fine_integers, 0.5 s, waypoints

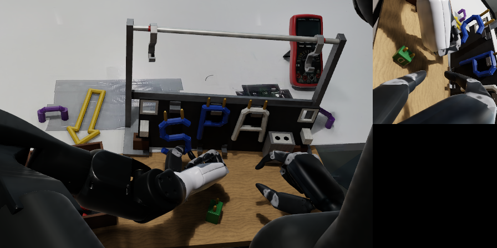R 351 -54 117, 47 73 -50, 74 -1 67, 24, tips -6 89 168, -6 137 177, -16 96 119, -34 97 119, -51 98 109. L 460 53 73, 100 -1 -8, -6 -79 -61, 10, tips -13 100 168, -14 139 175, 1 103 122, 22 107 121, 38 110 118. Camera -115 202 719, 70 -17 -70, -14 -98 10
35092,-5394,11717,-15633,-21648,-15414,2389,-554,8892,16827,-581,13746,17669,-1630,9648,11913,-3388,9724,11870,-5070,9755,10859,45967,5340,7349,-19217,6694,-17898,999,-1323,10007,16791,-1418,13860,17499,113,10333,12168,2184,10670,12077,3764,10959,11761

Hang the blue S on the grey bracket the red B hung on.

35108,-5385,11719,-15638,-21663,-15417,2881,-555,8952,16808,-581,13675,17654,-1629,9649,11911,-3388,9724,11870,-5070,9755,10859,48519,5907,7750,-17199,8525,-18640,0,-1323,10004,16793,-1416,13834,17492,113,10333,12168,2184,10670,12077,3764,10959,11761
